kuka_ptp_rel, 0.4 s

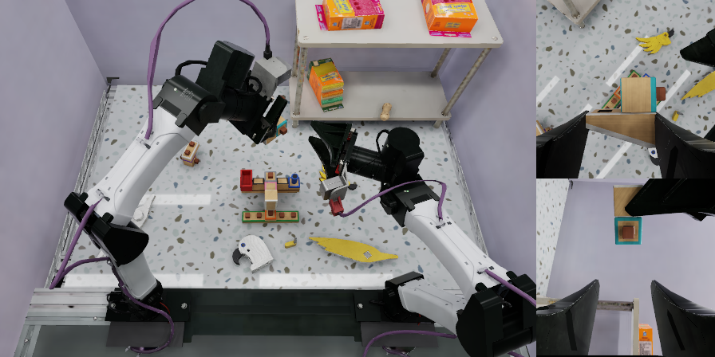R joints 20 62 43 15 -50 -93, 304 -87 321, 36 93 -4, 1 4 100, 52. L joints -39 100 119 -62 8 7, 323 22 331, 47 -57 -67, -76 -65 2, 63. Camera -170 15 961, 49 0 -87, 0 -100 1

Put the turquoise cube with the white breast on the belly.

R: PTP_REL {A1 2.11, A2 1.34, A3 0.42, A4 1.36, A5 2.14, A6 0.11}
R: GRIP(53.3)
L: PTP_REL {A1 -0.15, A2 -0.26, A3 -0.76, A4 0.59, A5 -0.31, A6 -0.14}
L: GRIP(22.6)
